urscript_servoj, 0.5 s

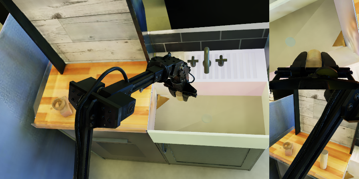R joints -24 39 1 2 48 -6, 352 -160 115, 2 0 -100, 35 94 0, 28. Camera 7 -250 803, 44 29 -85, 16 -96 -24
servoj([-0.4271, 0.6772, 0.0232, 0.0387, 0.8337, -0.1000])
rq_move(127)

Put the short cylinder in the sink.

servoj([-0.4587, 0.9839, -0.0962, 0.0384, 0.6745, -0.1087])
rq_move(255)
